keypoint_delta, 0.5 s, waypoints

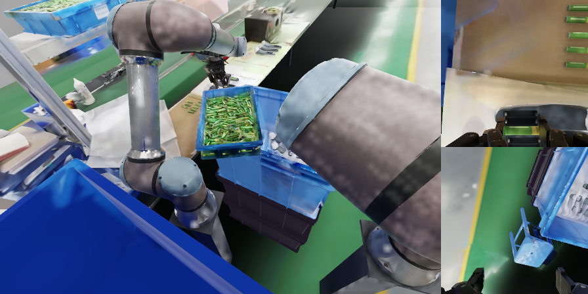R 561 265 502, 11 89 44, -96 -2 27, 88. L -84 607 1014, 0 100 0, -86 0 51, 44. Camera 670, -10 73 68, 99 14 0

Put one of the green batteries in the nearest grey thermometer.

L493516490535501480467501521
